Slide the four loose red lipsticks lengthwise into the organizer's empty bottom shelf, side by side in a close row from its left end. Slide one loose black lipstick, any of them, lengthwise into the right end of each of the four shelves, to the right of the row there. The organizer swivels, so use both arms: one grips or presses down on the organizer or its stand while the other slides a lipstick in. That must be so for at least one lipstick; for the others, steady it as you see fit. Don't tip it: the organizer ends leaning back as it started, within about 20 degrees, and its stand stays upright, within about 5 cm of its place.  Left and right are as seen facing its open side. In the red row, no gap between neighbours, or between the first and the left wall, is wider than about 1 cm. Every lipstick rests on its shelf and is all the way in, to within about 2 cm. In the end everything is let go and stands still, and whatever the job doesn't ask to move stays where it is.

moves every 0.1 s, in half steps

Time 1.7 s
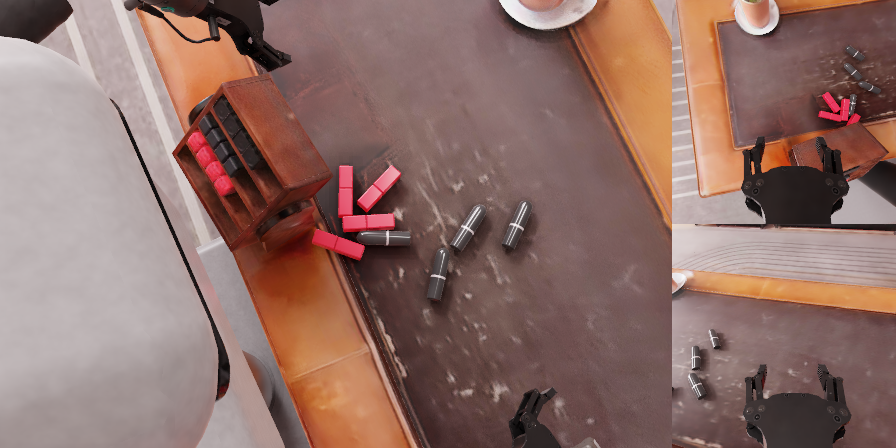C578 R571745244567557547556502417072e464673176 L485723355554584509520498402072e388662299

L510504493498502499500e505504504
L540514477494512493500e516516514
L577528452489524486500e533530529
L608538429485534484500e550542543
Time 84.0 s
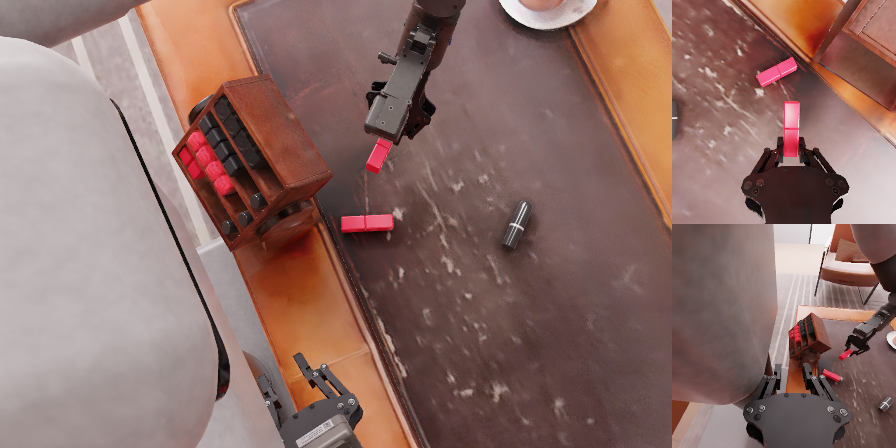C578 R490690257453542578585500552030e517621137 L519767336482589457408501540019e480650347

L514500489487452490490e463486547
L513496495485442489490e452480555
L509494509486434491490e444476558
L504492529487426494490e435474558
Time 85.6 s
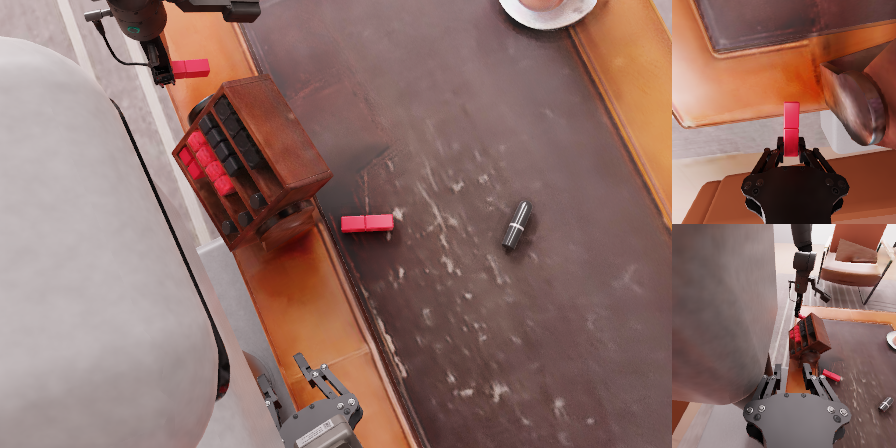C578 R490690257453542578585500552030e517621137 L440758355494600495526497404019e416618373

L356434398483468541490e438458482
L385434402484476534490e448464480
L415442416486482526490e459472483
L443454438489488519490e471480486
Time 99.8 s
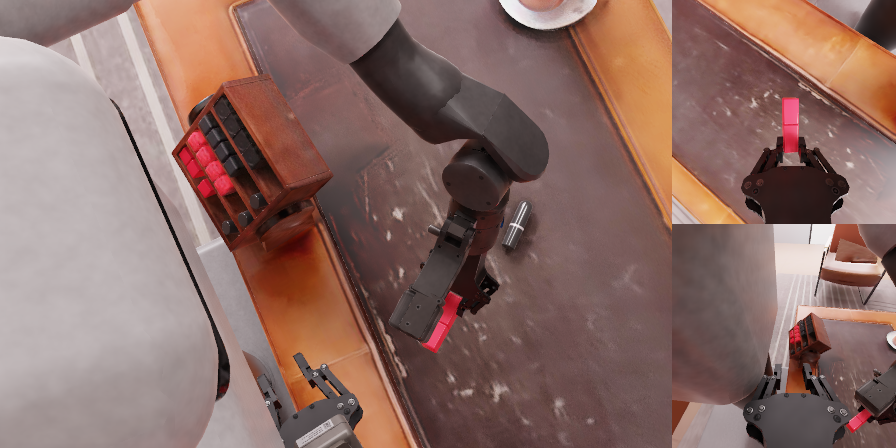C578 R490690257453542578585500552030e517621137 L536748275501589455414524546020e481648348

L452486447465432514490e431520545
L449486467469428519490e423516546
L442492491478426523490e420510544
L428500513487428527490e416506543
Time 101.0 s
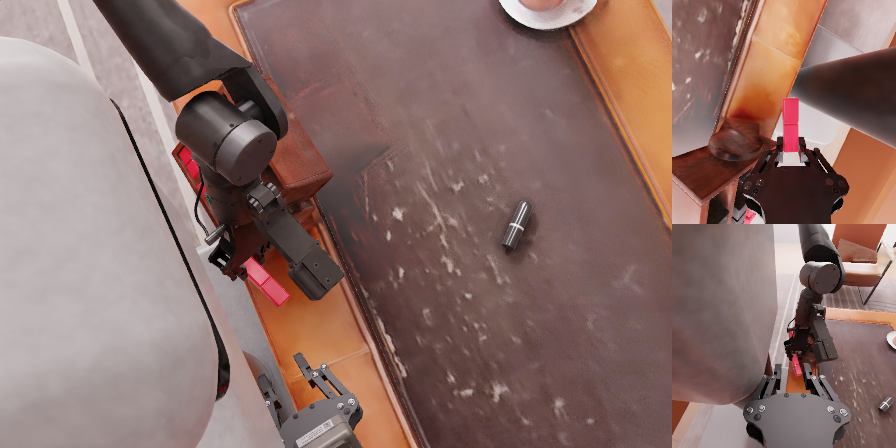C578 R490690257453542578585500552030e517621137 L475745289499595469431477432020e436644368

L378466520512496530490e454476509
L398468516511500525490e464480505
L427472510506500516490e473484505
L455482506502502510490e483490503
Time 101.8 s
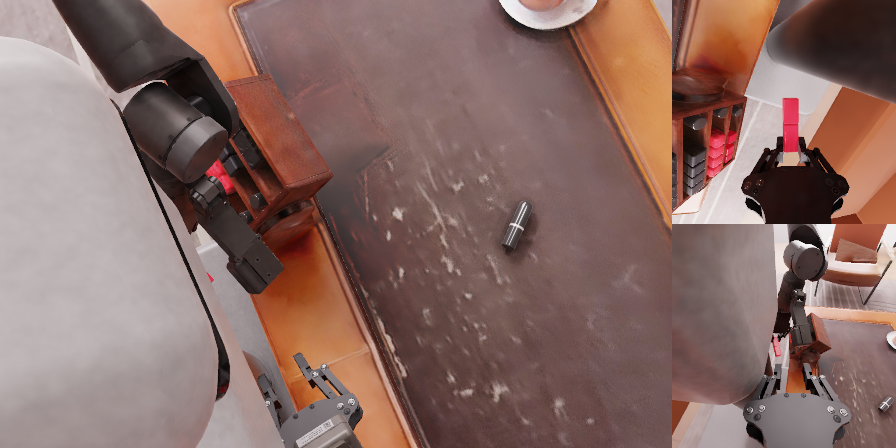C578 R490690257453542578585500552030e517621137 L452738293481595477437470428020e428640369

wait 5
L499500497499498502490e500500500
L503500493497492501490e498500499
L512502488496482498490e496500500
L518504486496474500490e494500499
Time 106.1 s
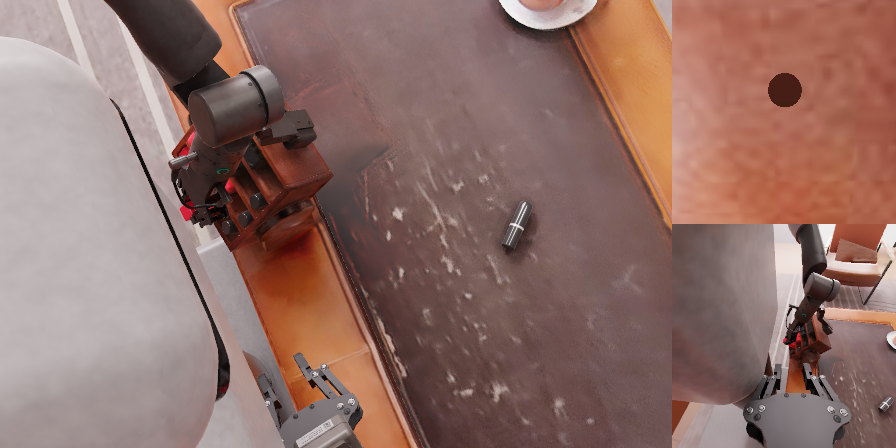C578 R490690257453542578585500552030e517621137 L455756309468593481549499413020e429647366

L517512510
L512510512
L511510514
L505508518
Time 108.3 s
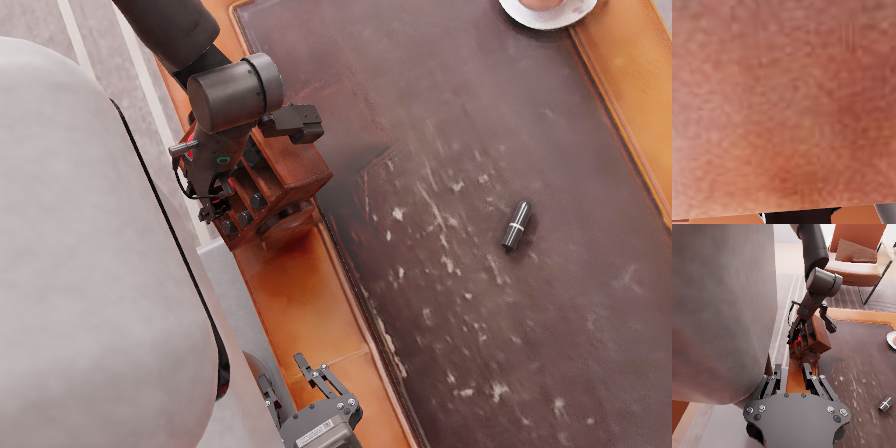C578 R490690257453542578585500552030e517621137 L458752309473594479543493410030e428645367

L549432432489520482500
L560432429489518482500
L564432428488518483500
L566436434490516484500
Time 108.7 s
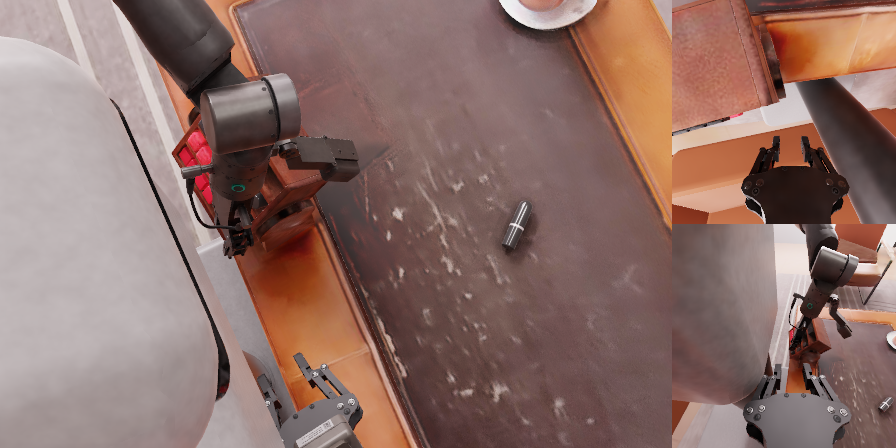C578 R490690257453542578585500552030e517621137 L470739296481595475530481406030e431647366

L564440437492516485500
L539466463495510491500
L515488487
hold
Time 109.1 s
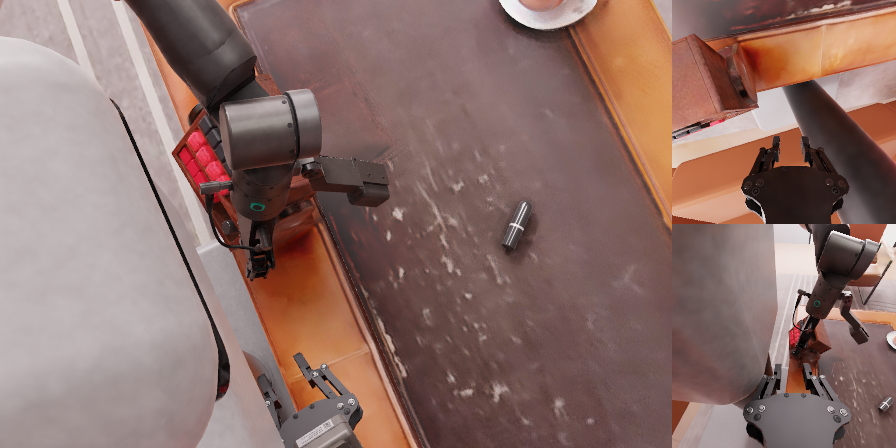C578 R490690257453542578585500552030e517621137 L476733289485595473524477406030e436649365

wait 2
L504502500501498498500e501502498
L522514501501494498500e509508495
L542528500504486497500e518518489
L566542504505478494500e528526482
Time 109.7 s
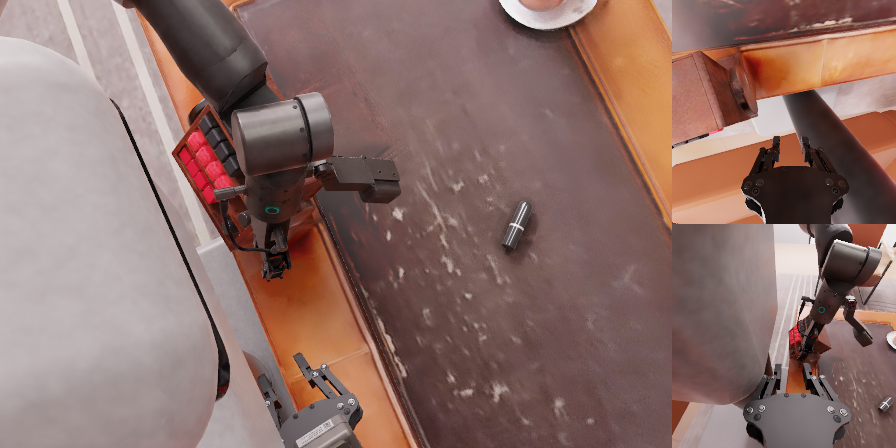C578 R490690257453542578585500552030e517621137 L482737290488596474530479407030e439652363

L585552507506474492500e535530477
L601562512509470491500e543534469
L612566510510468487500e550538464
L622566513511464485500e553538456
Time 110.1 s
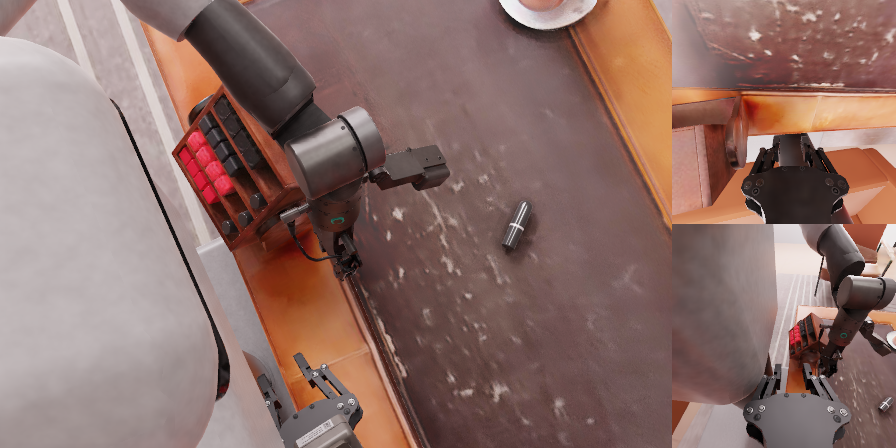C578 R490690257453542578585500552030e517621137 L501748291500598478546481413030e446658358

L626566514511462485500e556538451
L628564518512462484500e558536446
L627558522512464484500e558532441
L622550522513464482500e558528437
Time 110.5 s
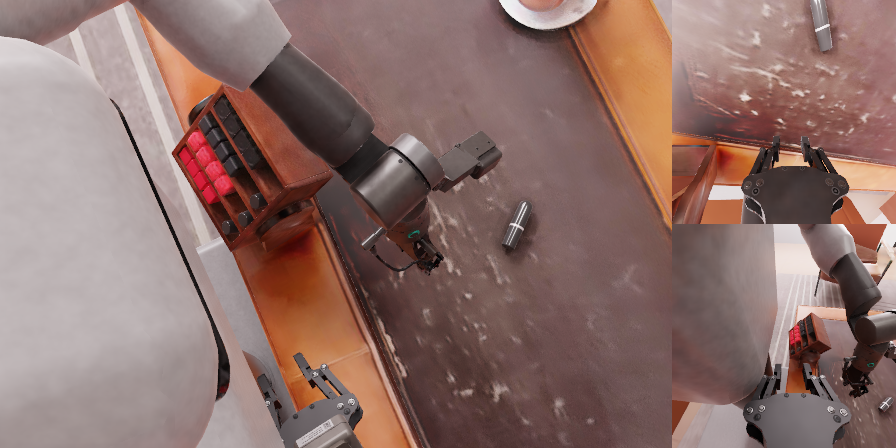C578 R490690257453542578585500552030e517621137 L527761295516598489565481427030e457665347

L617542524516464481500e557522434
L604536522515468483500e554518432
L593528523515472483500e548512434
L581520525515474483500e542508438
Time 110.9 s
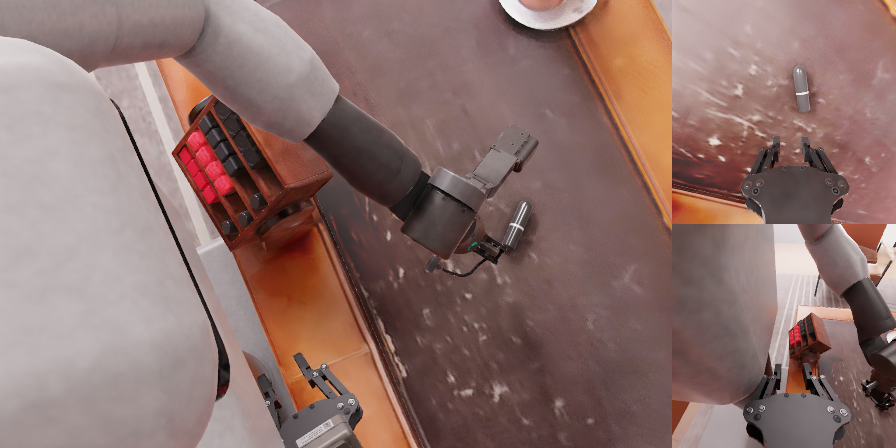C578 R490690257453542578585500552030e517621137 L549769300530595505578478442030e468669334

L568512520514478484500e537504444
L554506516512482488500e530502450
L542502513511486490500e524500458
L529500509508488493500e516500470
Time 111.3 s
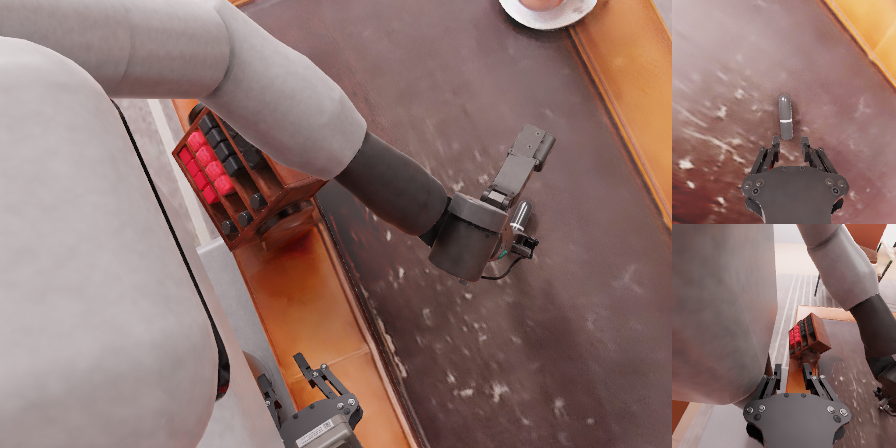C578 R490690257453542578585500552030e517621137 L562770304538590519584475451030e475669323

L517500506504494495500e510500483
L507500503e503500495
L503500504
hold
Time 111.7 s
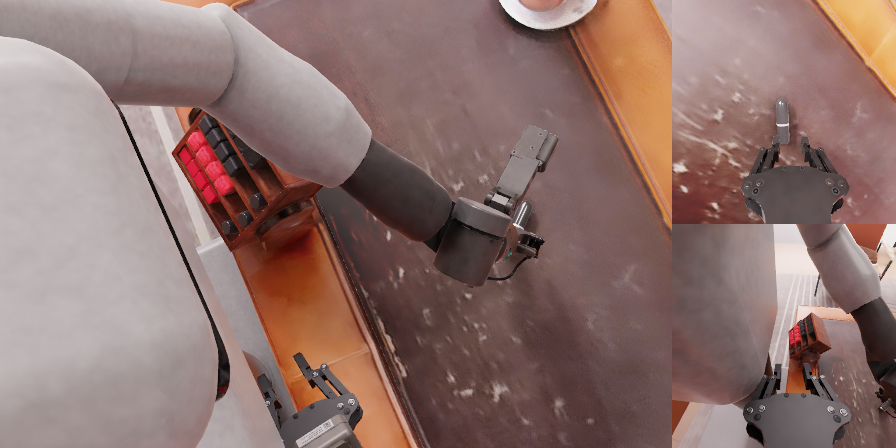C578 R490690257453542578585500552030e517621137 L563770304539590521584474452030e476669321

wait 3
L500512500500494500500
L500524500500488500500
L497528496500488500500
L495528497499494502500
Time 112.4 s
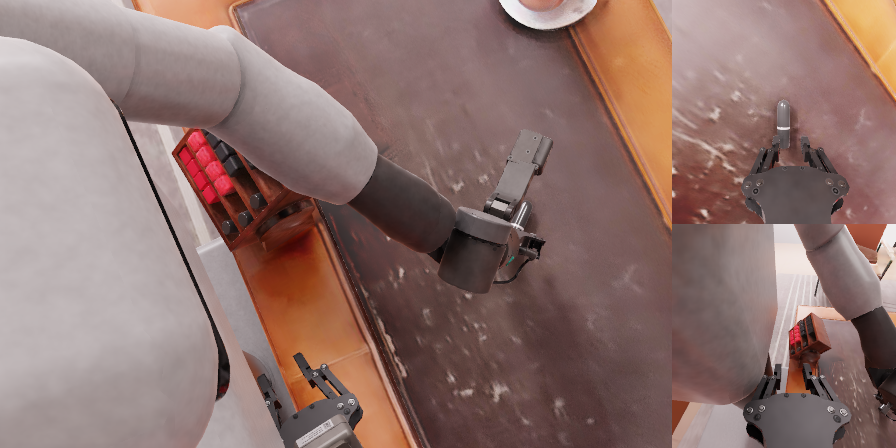C578 R490690257453542578585500552030e517621137 L564774304539589523587474457030e478669316

L494530499
L496526500
L495520497
L495518497
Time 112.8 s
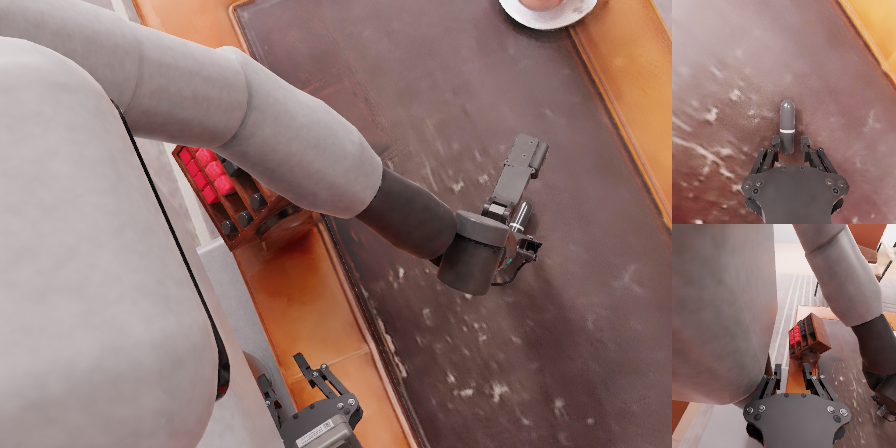C578 R490690257453542578585500552030e517621137 L564778304538589523587474458030e479669311

L495512497500500500470
L496506498500500500470
L496504500499500502482
L496504500499500502482
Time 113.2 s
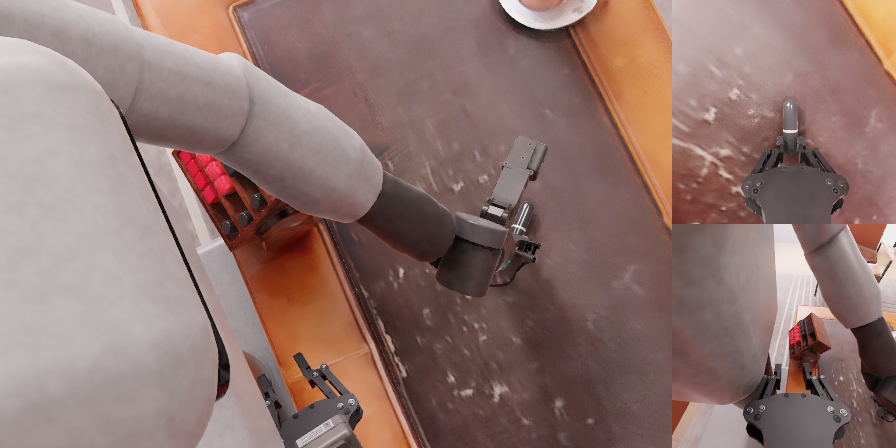C578 R490690257453542578585500552030e517621137 L564779304539589523587474458019e480669310

L496504500499500502482
L481482493489506499490
L467462487479512497490
L444444483471516495490
L430430470466518493490
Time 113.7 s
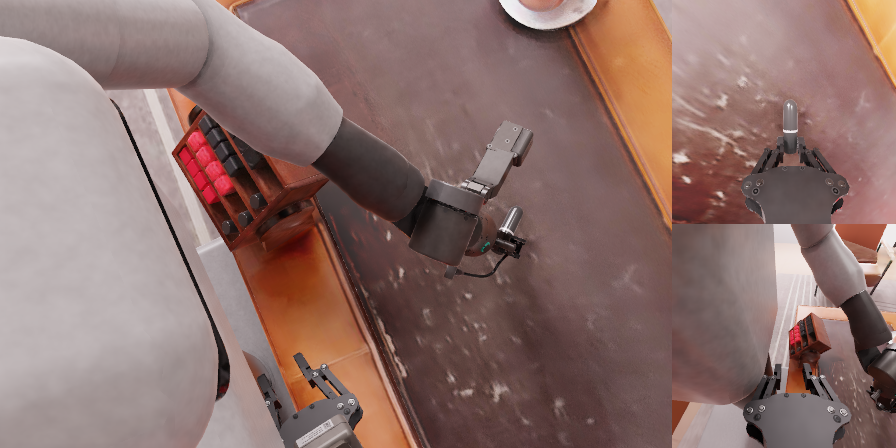C578 R490690257453542578585500552030e517621137 L558772302541591509583467456019e469671327

L422426468468518494490
L419426466469518495490e414474595
L417426466472518494490e417466583
L413428468474518494490
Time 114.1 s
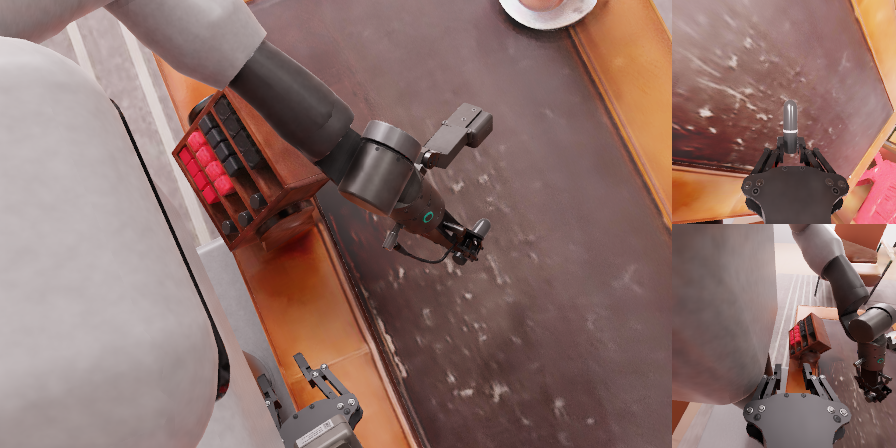C578 R490690257453542578585500552030e517621137 L540755294545587481575451455019e449666348

L410430465473516496490
L415428469473516496490
L413430468475516497490
L412430470476514495490
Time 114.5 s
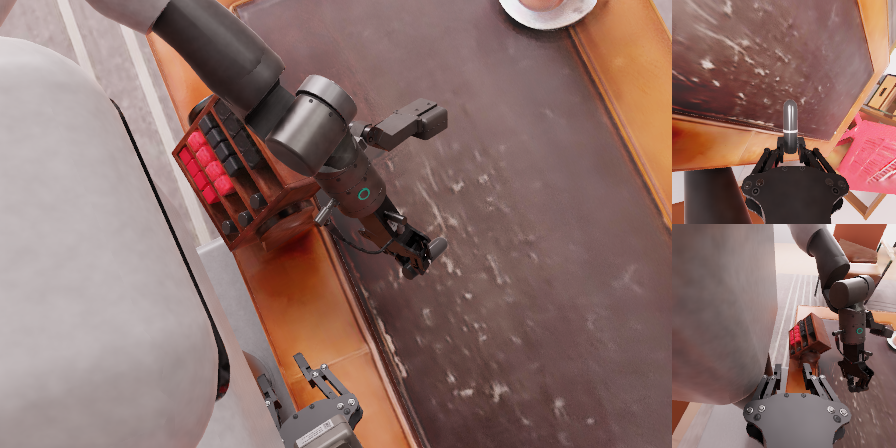C578 R490690257453542578585500552030e517621137 L523740287545580459568440457019e434657359

L411430468476514495490
L411432469478514496490
L417434470479512497490e435446521
L418438473481510498490e441446517
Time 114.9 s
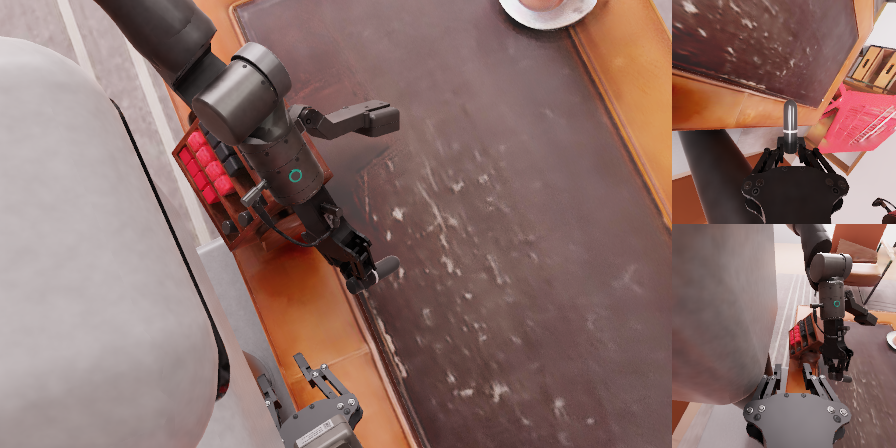C578 R490690257453542578585500552030e517621137 L509727282543571445562432461019e422647364

L450464483489506499490
L480492495
L496498498
L496500498
L496500498
L496500498
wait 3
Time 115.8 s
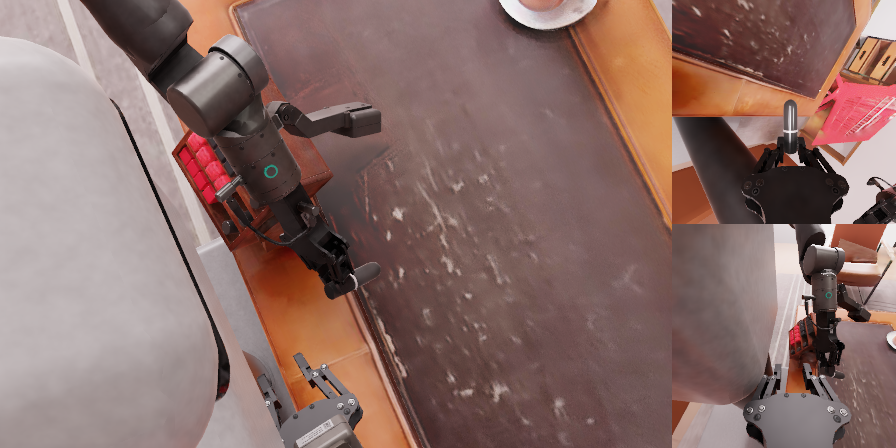C578 R490690257453542578585500552030e517621137 L502723280542568440561430463019e418643366

hold
L495500502499500502490e496498500
L484504510499500506490e487494499
L471508524504500511490e475488497
L456512537506502516490e464480497
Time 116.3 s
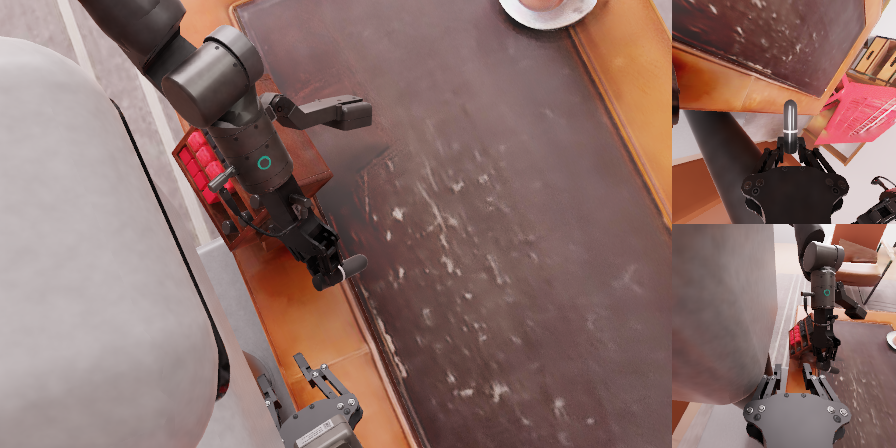C578 R490690257453542578585500552030e517621137 L498724283537572441565434461019e414641365

L442512544505504518490e460472497
L432512552507506519490e457464498
L424510555510508522490e461460499
L422506554512510521490e467458500
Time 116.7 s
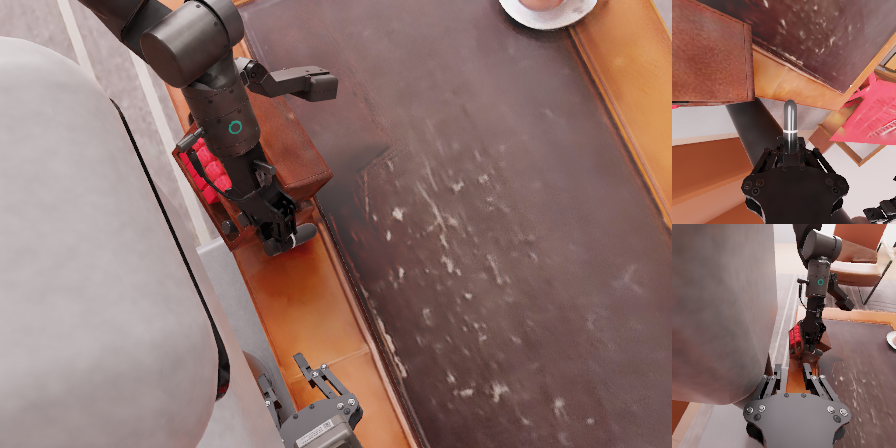C578 R490690257453542578585500552030e517621137 L483726294523579444571447454019e407634365

L424502550511512518490e473456501
L429498544509514518490e481458502
L440496538508514515490e489466504
L456496528506512511490e494474504
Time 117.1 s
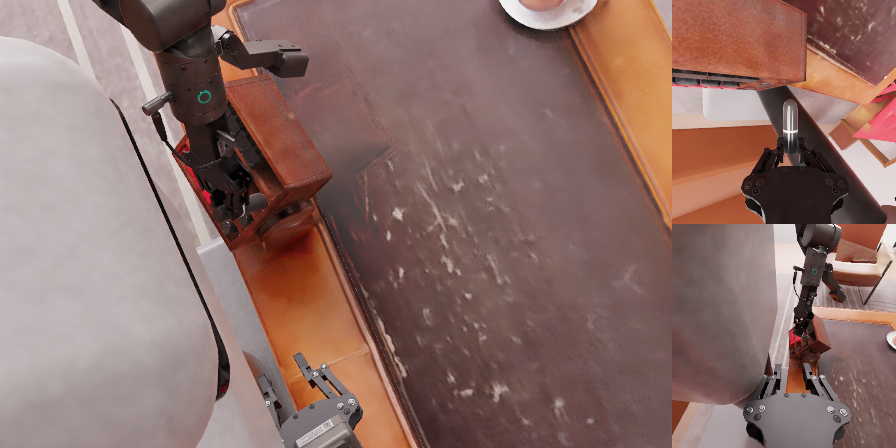C578 R490690257453542578585500552030e517621137 L470725302507585448572459444019e403626366

L475498517504506506490e496484503
L490500507e497494501
hold
hold
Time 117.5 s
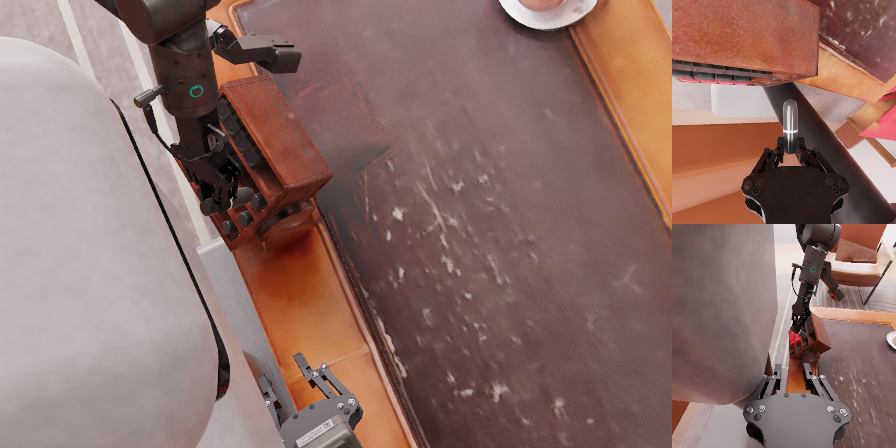C578 R490690257453542578585500552030e517621137 L467725304505586448571461442019e403624366

hold
hold
L511508505
L518516508
L521520512
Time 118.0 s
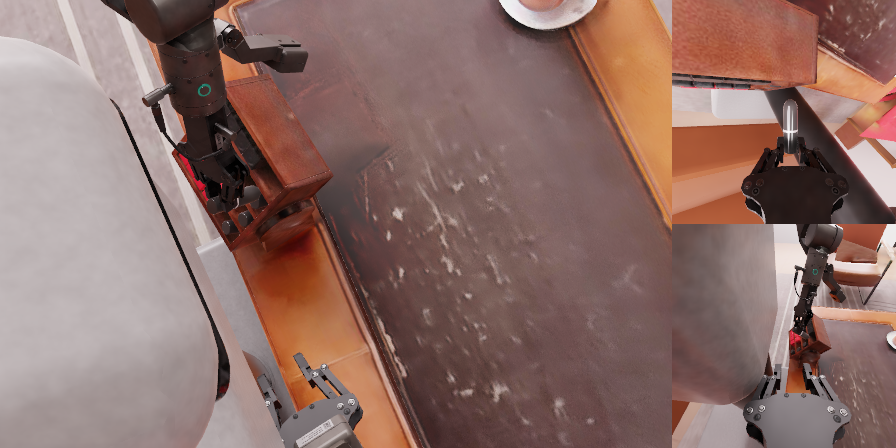C578 R490690257453542578585500552030e517621137 L469727305505586448571461442019e402629364

L520518509
L521518512
L521520512
L521520512
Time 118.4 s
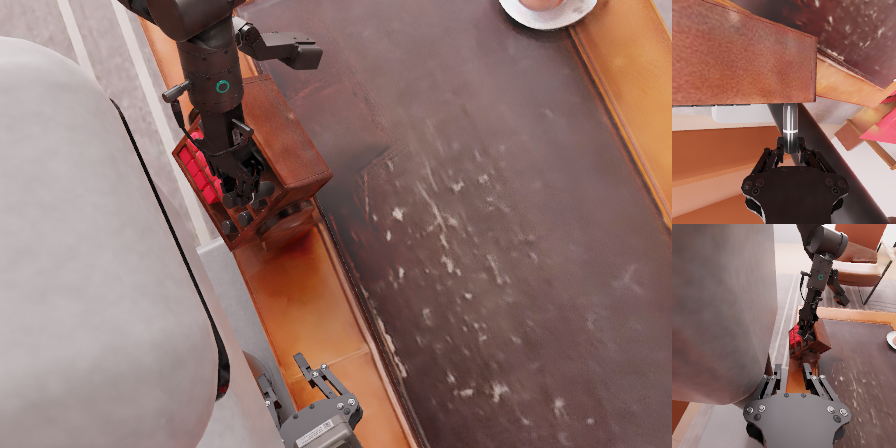C578 R490690257453542578585500552030e517621137 L473730307505586449571461442019e402635362

L519518511
L521520512
L521520512e504538482
L521520512e504536482
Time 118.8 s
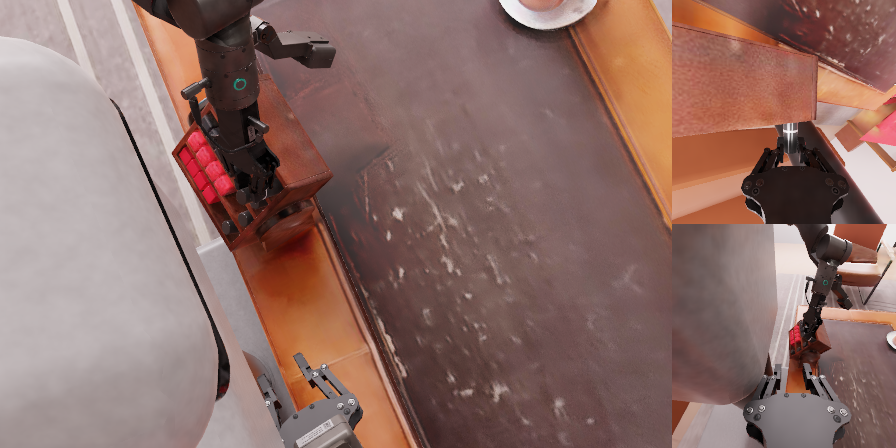C578 R490690257453542578585500552030e517621137 L476734309505586448571461441019e403642359

L516512508
L512510508
L508512506
L505510504500500500514
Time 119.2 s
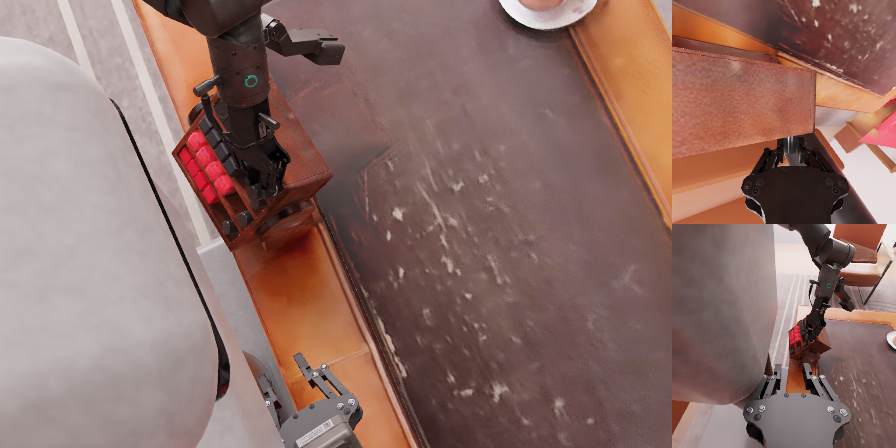C578 R490690257453542578585500552030e517621137 L479737311505586449571461442020e404646358

L502504501500500500505
hold
hold
hold
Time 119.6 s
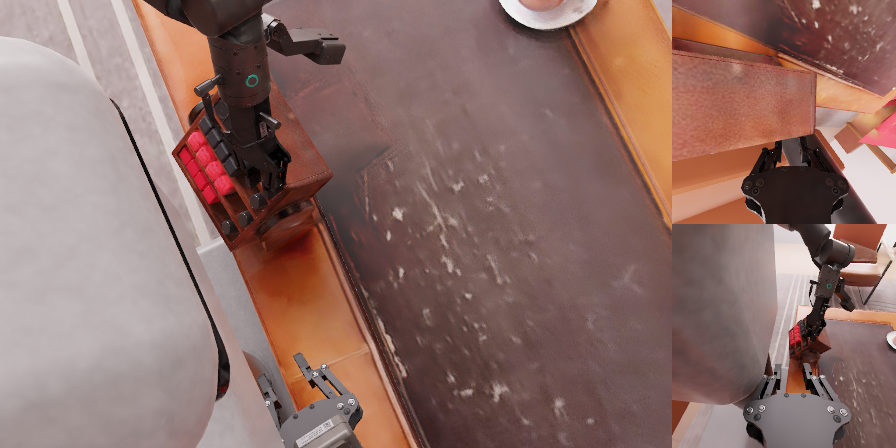C578 R490690257453542578585500552030e517621137 L479737311505586449571461442024e405646358

hold
hold
L483484490500500500507
L467468480500500500507
L489450490503506493505
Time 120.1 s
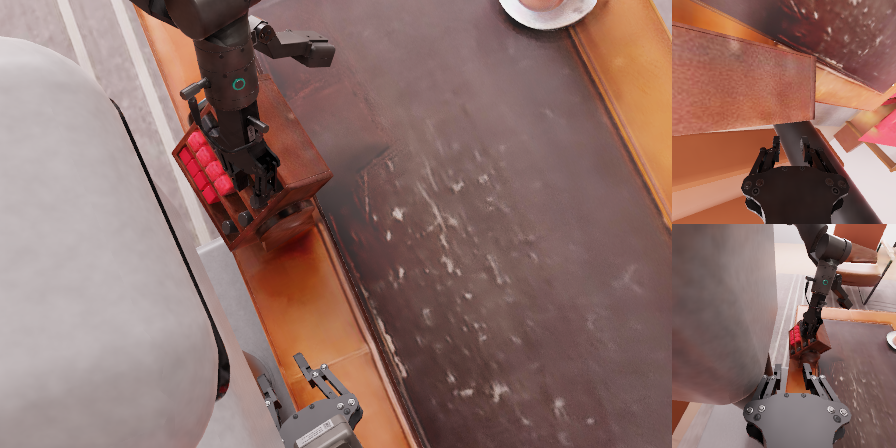C578 R490690257453542578585500552030e517621137 L477734309506586449571460442029e403642359

L517440506507514485500
L540444519507516481500
L549454523505514480500
L534476518503508488500
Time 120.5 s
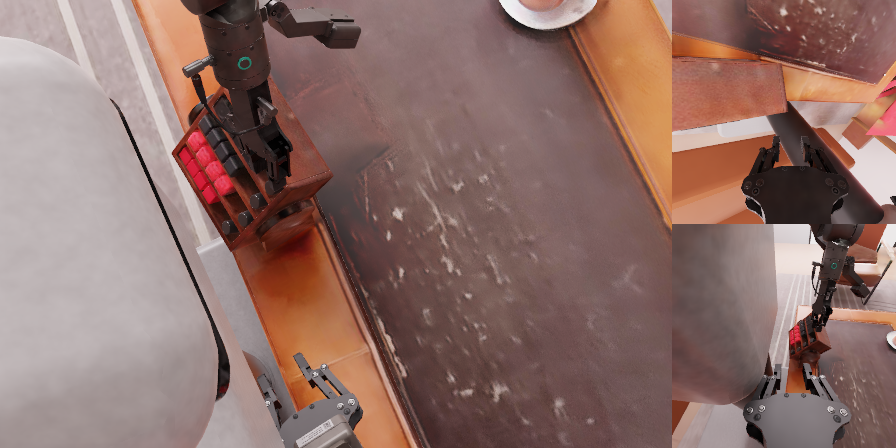C578 R490690257453542578585500552030e517621137 L483723311511586451560455434030e404636362

L512492508e499506497
hold
hold
hold
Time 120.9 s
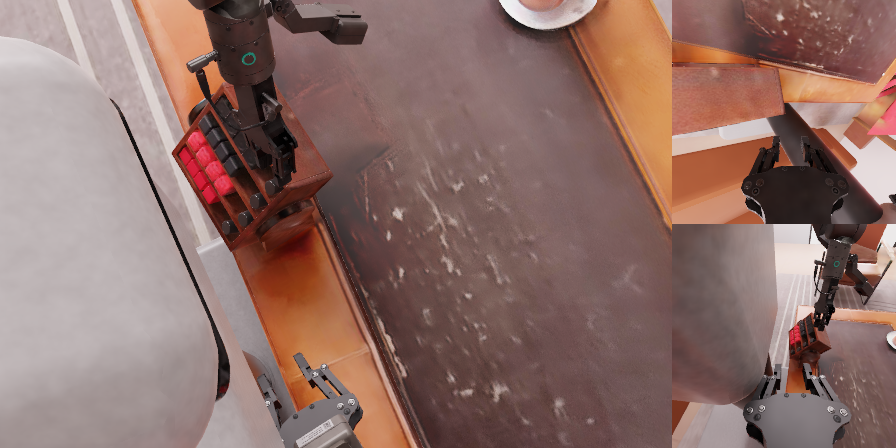C578 R490690257453542578585500552030e517621137 L484722312511587451558454433030e404637362

hold
hold
hold
hold
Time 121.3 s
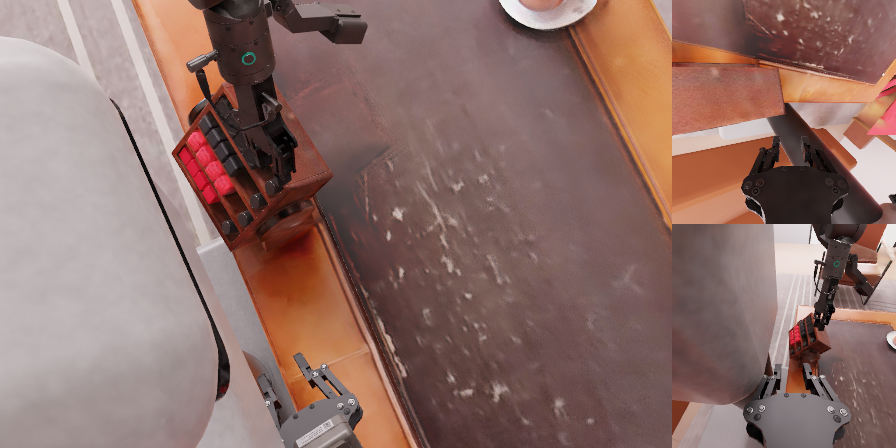C578 R490690257453542578585500552030e517621137 L484722312511587451559455433030e404637362

hold
hold
hold
hold
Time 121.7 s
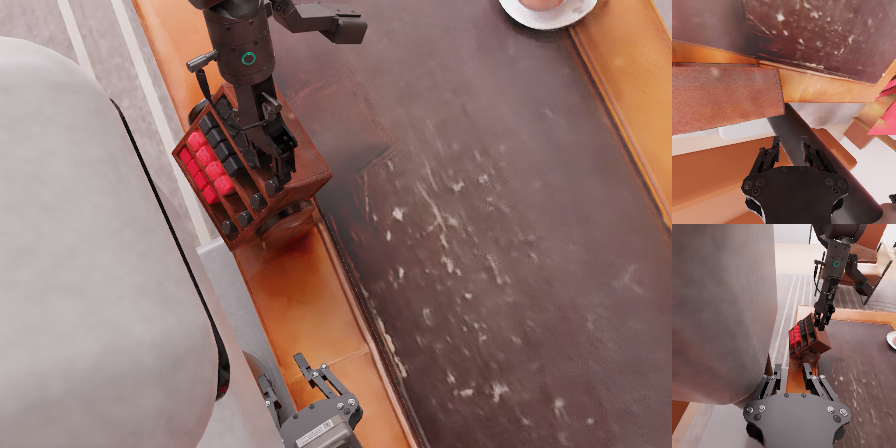C578 R490690257453542578585500552030e517621137 L484722312511587451559455433030e404637362

hold
hold
hold
hold
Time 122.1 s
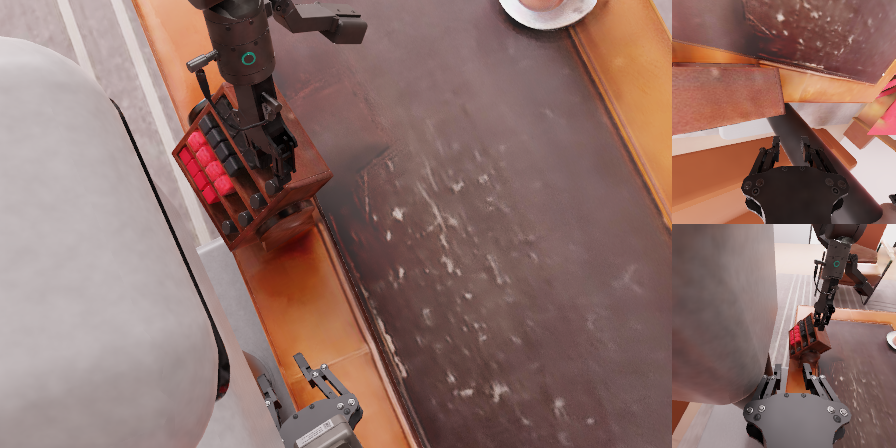C578 R490690257453542578585500552030e517621137 L484722312511587451559455433030e404637362

done
